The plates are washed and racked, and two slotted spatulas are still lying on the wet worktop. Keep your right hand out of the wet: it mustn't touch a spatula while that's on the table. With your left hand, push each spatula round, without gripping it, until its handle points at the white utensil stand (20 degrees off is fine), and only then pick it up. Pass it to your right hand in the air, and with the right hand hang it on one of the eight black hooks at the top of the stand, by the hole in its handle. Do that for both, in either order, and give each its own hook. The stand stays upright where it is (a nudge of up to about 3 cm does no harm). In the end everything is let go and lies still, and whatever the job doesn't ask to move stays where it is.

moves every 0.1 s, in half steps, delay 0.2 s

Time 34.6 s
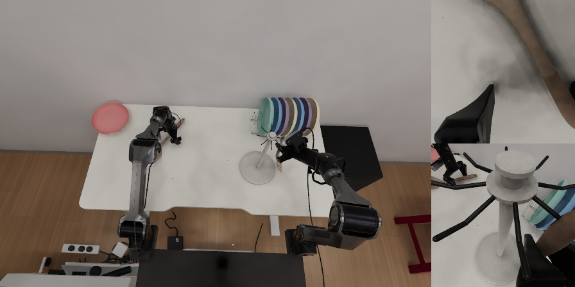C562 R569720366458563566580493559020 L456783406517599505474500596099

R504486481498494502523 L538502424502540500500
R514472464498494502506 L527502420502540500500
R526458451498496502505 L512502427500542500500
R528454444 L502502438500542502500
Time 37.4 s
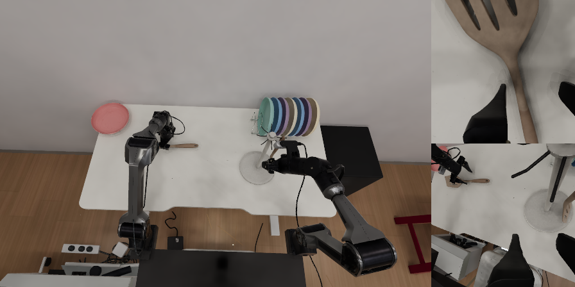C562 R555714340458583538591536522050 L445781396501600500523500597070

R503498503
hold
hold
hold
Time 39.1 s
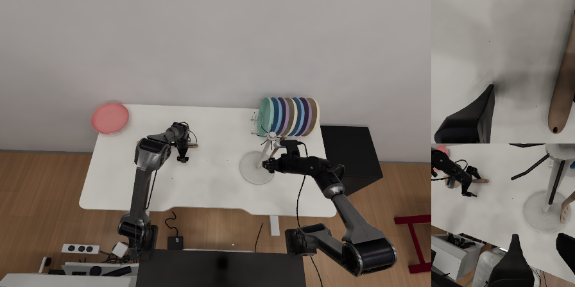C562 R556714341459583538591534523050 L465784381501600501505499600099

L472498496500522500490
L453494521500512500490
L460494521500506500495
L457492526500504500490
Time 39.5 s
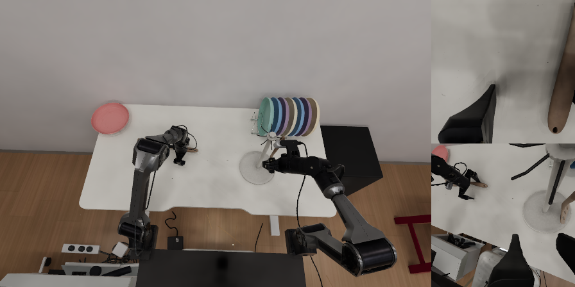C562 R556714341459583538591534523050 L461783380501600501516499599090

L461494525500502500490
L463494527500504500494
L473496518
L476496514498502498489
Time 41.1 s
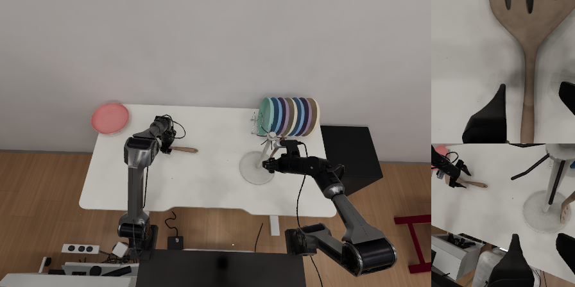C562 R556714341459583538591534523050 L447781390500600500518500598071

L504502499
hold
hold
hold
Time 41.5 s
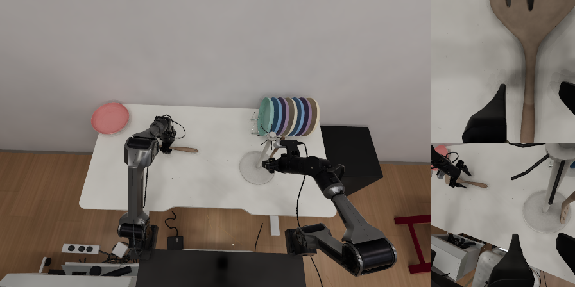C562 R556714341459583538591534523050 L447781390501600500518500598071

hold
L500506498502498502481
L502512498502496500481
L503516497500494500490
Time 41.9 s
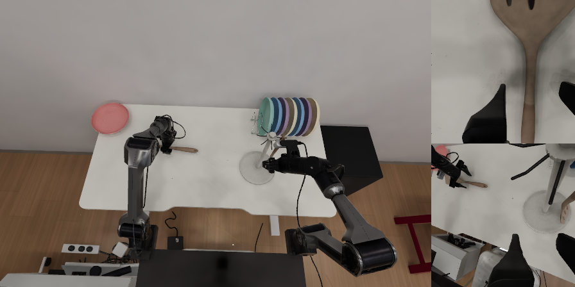C562 R556714341459583538591534523050 L447781390501600500518500598062

L503520495500492500500
L503520495500490500500
L503514497502492500500
L502510498502496500487
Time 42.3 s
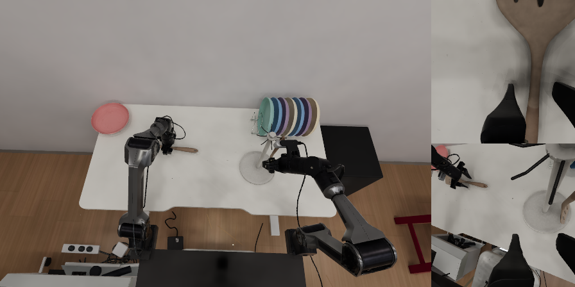C562 R556714341459583538591534523050 L447784389501600499515501599052

L502508498500498502487
L501506496500498500493
L501506496
L501506496
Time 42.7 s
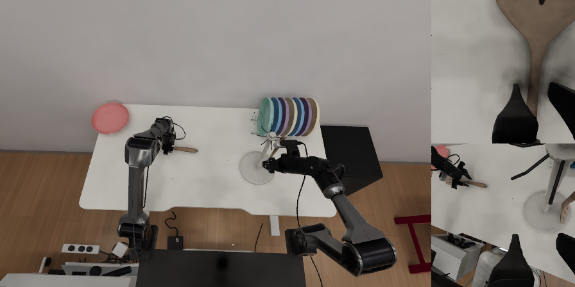C562 R556714341459583538591534523050 L448784390501600500514499599040

L501506494
L501506494498498500487
L501506494498500500487
L501504496498500500493
L501506496
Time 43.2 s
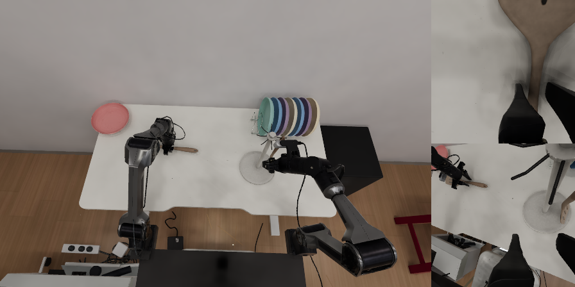C562 R556714341459583538591534523050 L448784389501600500513499599028

L501504496
L501504496
L501504496498500500473
L501504496498500500473
L502504498500500500487
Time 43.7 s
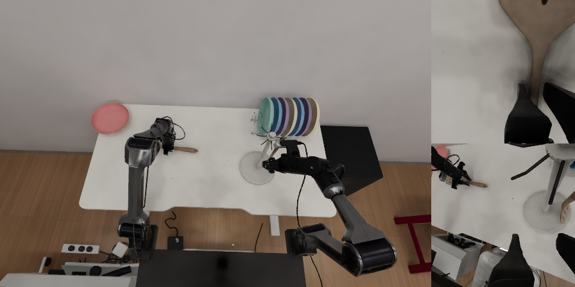C562 R556714341459583538591534523050 L448784389501600500513499599013

L502504498500502500487
L502504498498502500487
L501504496
L502504498
L502504498
L502504498
L502504500
L502504498
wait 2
L502474498
L503444497
L505436497
R484492502493510504500 L523420491505496493490
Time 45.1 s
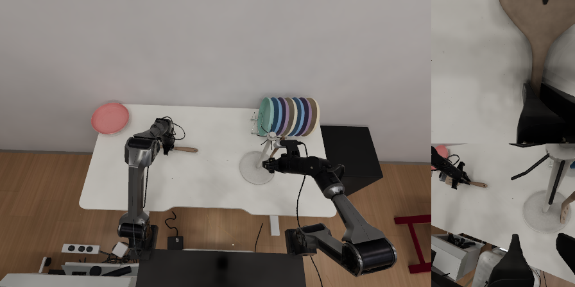C562 R556714341459583538591534523050 L448784388501600499512501599013

R470486503485520507500 L541410491511490485490
R466484504481524508500 L545416490511488483490
R466484506481526506500 L557422491512486479490
R464486506481528506500 L563424488513484477490
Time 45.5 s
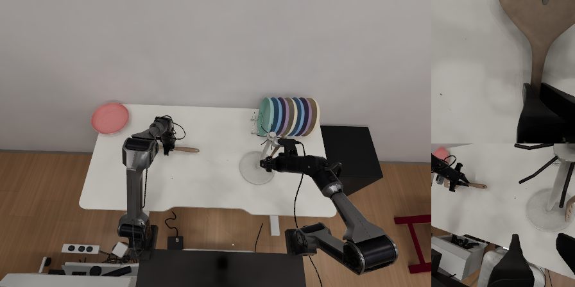C562 R552712341459584536591538515050 L452775384505600498510501599013

R464484506481530506500 L568424485515482474490
R461484511483532506500 L573422486516480472490
R460484513484534504500 L573422486516480472490
R461484517486534503500 L571422486516480472490
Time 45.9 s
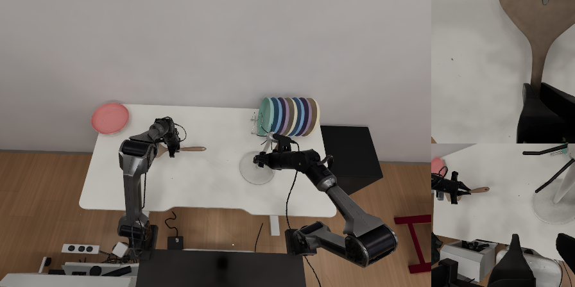C562 R545710342461586533591542497050 L462767378517599501502498600013

R460484523488534503500 L570422484516480472490
R457482528490536502500 L570422482516480472490
R456482531490534502500 L570422482516480472490
R456484532492536502505 L570420482516478472490
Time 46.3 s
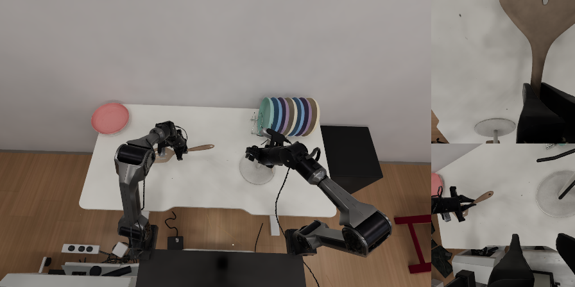C562 R537707345466588533588542479050 L473759373529595508491494599013

R455488535494536501505 L570418482516478472490
R455490535496536501500 L567420481516478472490
R455492537498538502500 L565418479516480470490
R457494536500536502500 L565418479514480470490
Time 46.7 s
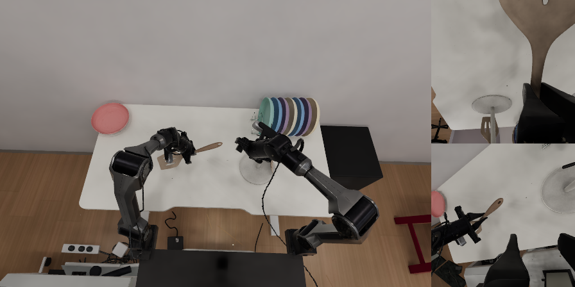C562 R528705351473589536581541459055 L485749367541589517479491597013

R460496534500534500500 L559420480514480472490
R473496525500526500500 L543434492514486478490
R480498519502522500500 L536440494512486481490
R485500516502520500500 L530442497511488483490
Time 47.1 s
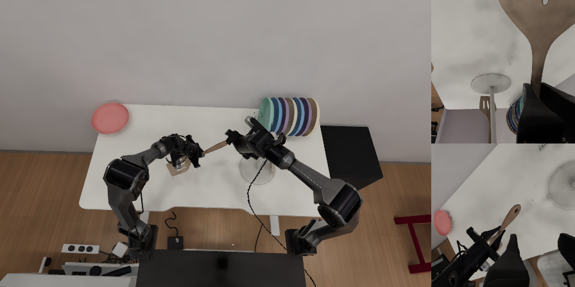C562 R521705356478589540574541447055 L493742362549584523471491595013

R485500516502518500500 L530444495511490483490
R489500513502516498500 L526446498509490484490
R490500510502514498500 L523450501509490486490
R494500510502512500500 L519454502509492488490
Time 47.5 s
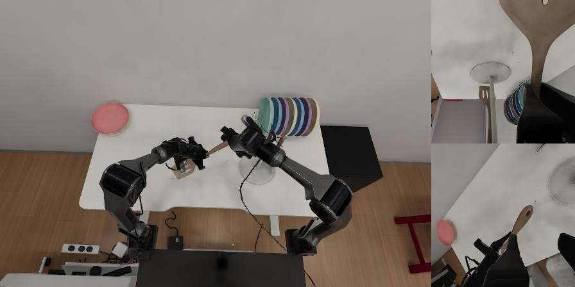C562 R518705358483589542569541440055 L497738359553580527465492593013

R494500510502510500500 L517456502509492488490
R495498507502508500500 L515456503509494488490
R494498508502508500500 L515456505510494490490
R495498507502508500500 L515456505510496490490
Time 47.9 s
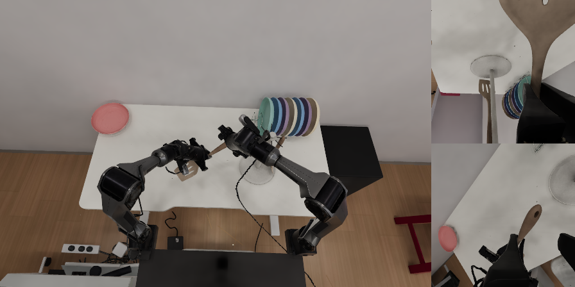C562 R517706359485589543566542438055 L499736358555578529462492592013

R499498506502506500500 L510460508508496492490
R503498503 L506464509508496492490
R502496502 L504468509509496494490
R502496502 L504468509509498494490
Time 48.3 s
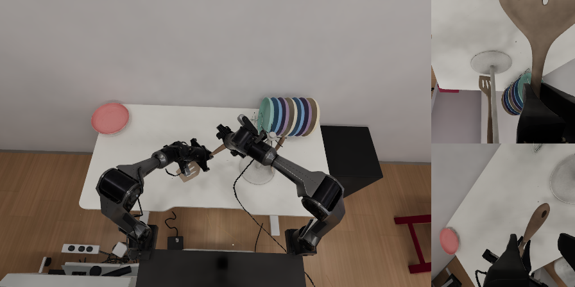C562 R516706360486589544565542436055 L500735357556577530461492592013

R504498501 L505468511507498494490
R504498501 L505466511507498494490
L504472509507498494490
L504480509505498497490
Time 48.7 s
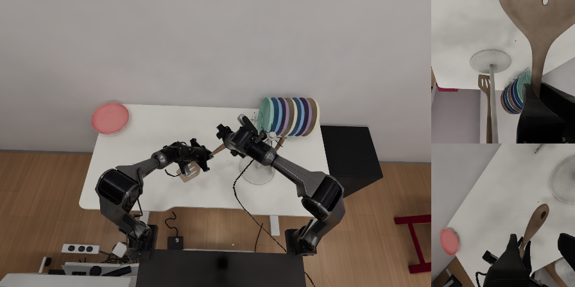C562 R516706360486589544564542436055 L500733357557576532460491591013

L504488507
L501494506
L501496504
hold
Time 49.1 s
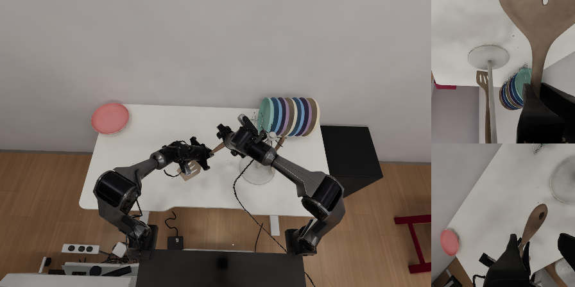C562 R516706360487589544564542436055 L501731358557575534460490591013

hold
hold
hold
R495520505498500498500
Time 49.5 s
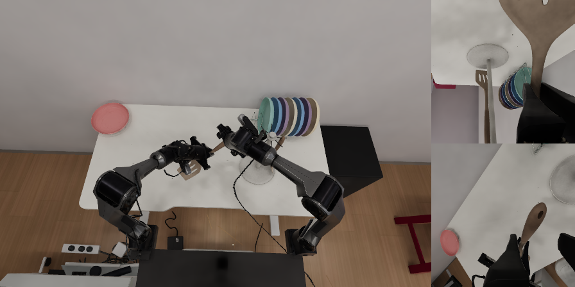C562 R516706360487589544564542436055 L501731359557575534459490591013

R492540508
R492538508
R491542512
R489538517
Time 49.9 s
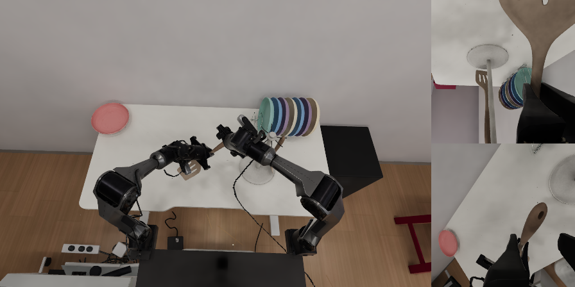C562 R516709360488589543565540435055 L501731359557575534459490591013

R489538517
R491530514
R493526516
R495522515
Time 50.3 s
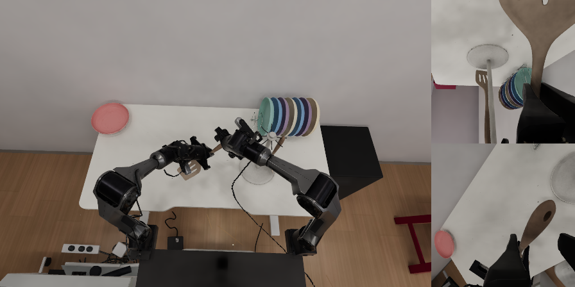C562 R514714361487589543565540435055 L501731359557575534459490591013

R495522515
R497524515
R497524515
R497522515
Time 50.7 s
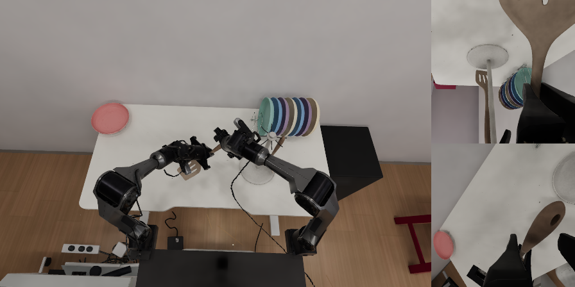C562 R514716362487589543565541436055 L501731359557575534459490591013

R497518513500500500488
R498512509500500500488
R498508509500500500494
R498506509
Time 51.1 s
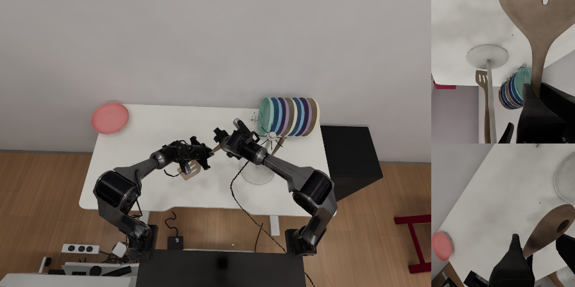C562 R513719363488589543565540435044 L501731359557575534459490591013

R498506509
R498504509
R497502507500500502491
R497500505500500502491
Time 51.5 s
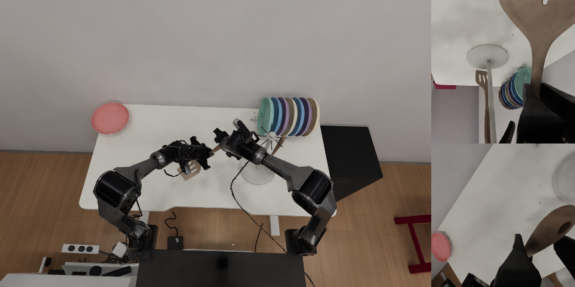C562 R514720364488590543565539435042 L501731359557575534459490591013

R497498503500500502495
R496498501
hold
hold
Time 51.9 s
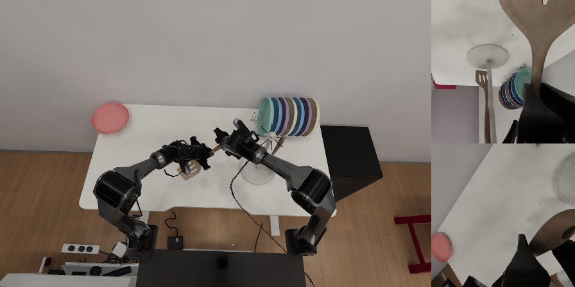C562 R514720364488589543565540435035 L501731359557575534459490591013

R500500500500500500465
R500500500500500500465
R500500498500500500478
R500500498500500500478
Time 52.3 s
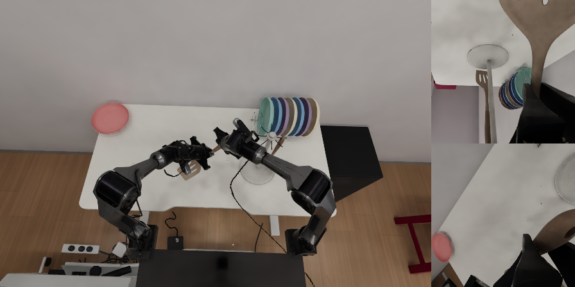C562 R513719364488589543565540435024 L501731359557575534459490591013

R500500498500500500478
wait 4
L500500500500500500532
L500500500500500500532
L479482488500500500532
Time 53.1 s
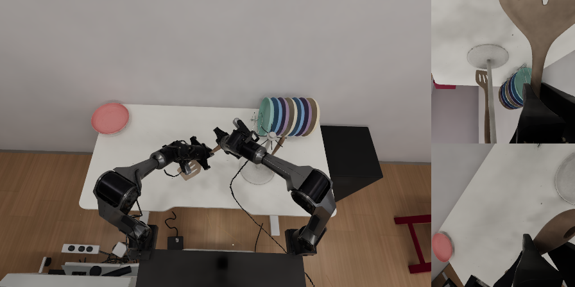C562 R513719364488589543565540435023 L501731359557575534459490591020

L457468475498502500513
L463476472496502501505
L453480464492502502508
L447478457490500502508
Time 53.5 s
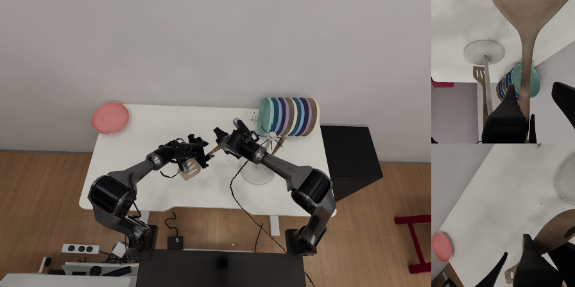C562 R513719364488589543565540435023 L497724359558572537459486590052

L457486463490500502500
R524496480506490488490 L475502473493500504500
R546492459509480477490 L488514482493502504500
R541488462510482481490 L493518487492500502500
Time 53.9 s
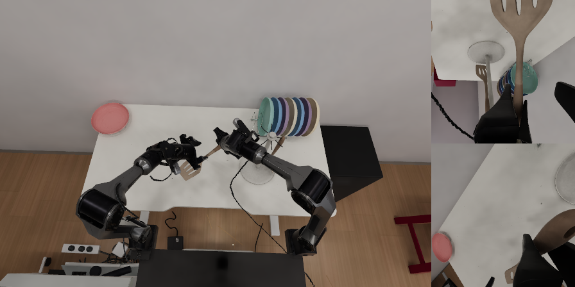C562 R514720364489590543566539435023 L492719355558573536459487590059

R542478460514478478490 L495516487492500502500
R550474456517474476490 L495516487492502502500
R541478464514478478490 L497514488494502501500
R544480457513476477490 L498510492
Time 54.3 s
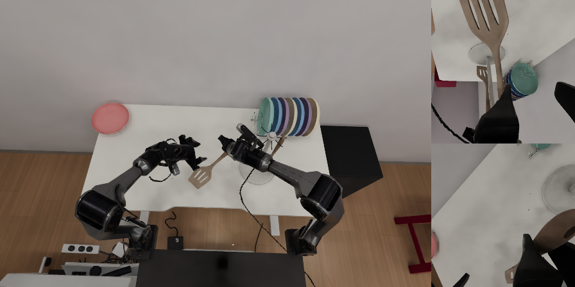C562 R522719356495588547577534446023 L491720354558573536459488591059

R548480448515474474490 L499506496
R541482454512478479490
R553484461513476477490
R566486465517474474490
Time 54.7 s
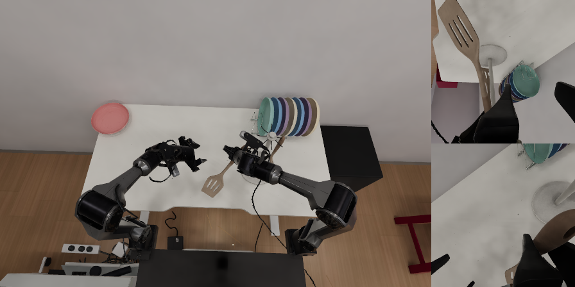C562 R529717349498585552587527460023 L491721353558574534460489591059

R555488473513480477490
R562492484515482476490
R566494493515482474490
R569496495515482474490
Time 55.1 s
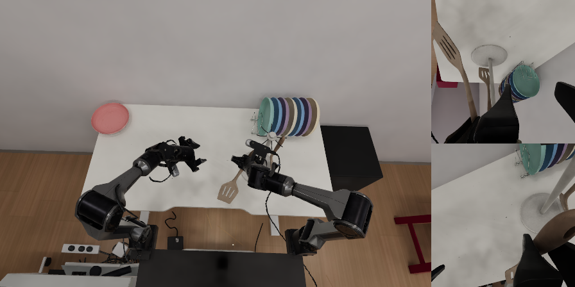C562 R539716344502581559595518473023 L491721353558574534460489591059

R559496499513484477490
R549496501510486481490
R541498501509490486490
R535498502508492488490
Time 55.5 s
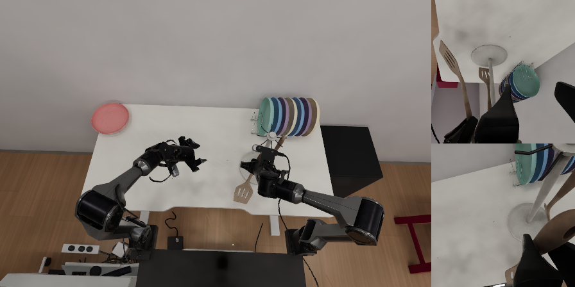C562 R547716343505578563598508481023 L491721353558574534460489591059

R528496504506494490490
R524494505506494490490
R521496503506494492490
R521496503505494493490
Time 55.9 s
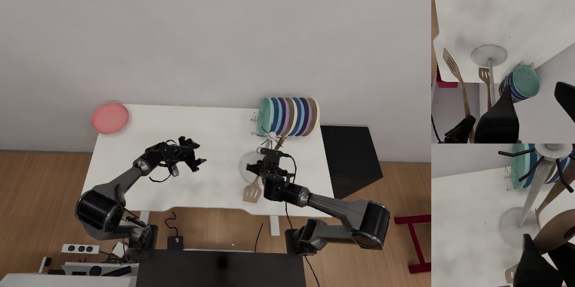C562 R553717343508575565599503485023 L491721353558574534460489591059

R521496503505494493490
R515494503505496493490
R509494504503496495490
R505494503
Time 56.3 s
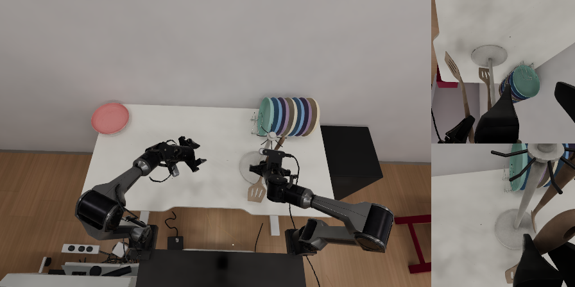C562 R555717343509574566599500487023 L491721353558574534460489591059

R503494503
R505494503
R505496503
R502496502
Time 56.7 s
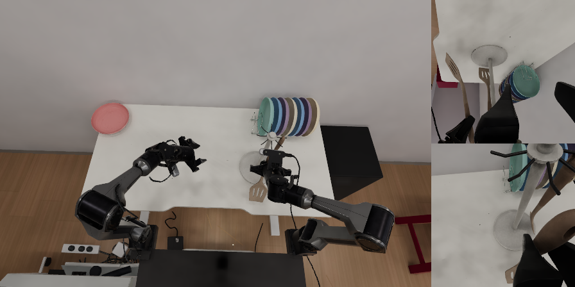C562 R555717343509574566599500487023 L491721353558574534460489591059

hold
hold
hold
hold
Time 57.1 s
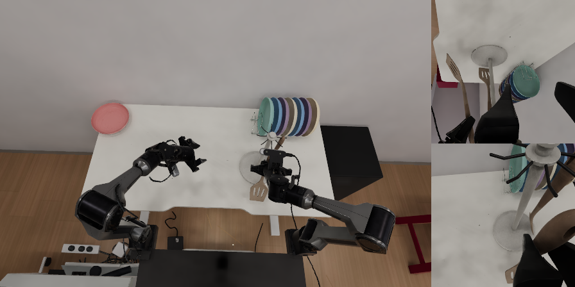C562 R556716343509574567599499488023 L491721353558574534460489591059

R501500506
R505500511502500502490
R506500517504498501490
R504502516
R503502514
R503504514
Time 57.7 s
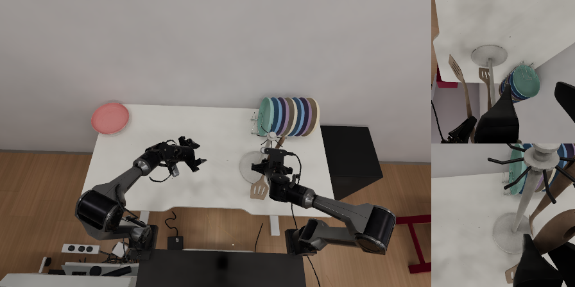C562 R556716345508573568599500489023 L491721353558574534460489591059

R502504510
R499504506
R498504502
R498504500
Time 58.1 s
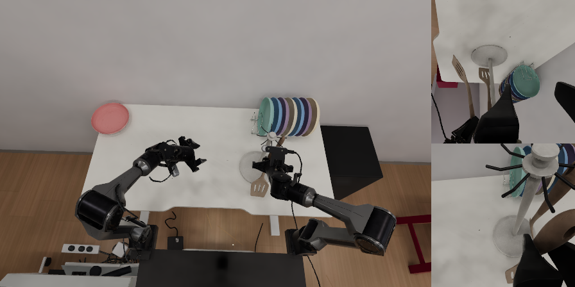C562 R557716347507572569599501489023 L491721353558574534460489591059

R498504500
R498506500
R498504500
hold
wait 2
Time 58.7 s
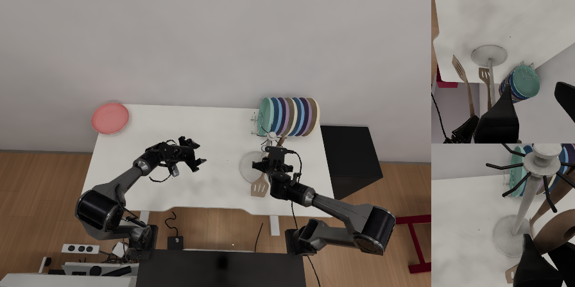C562 R557717347508572569599500489023 L491721353558574534460489591059

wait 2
R497500503
R497500505498498502490
R497500507
R497498507
R497500507
R499500506
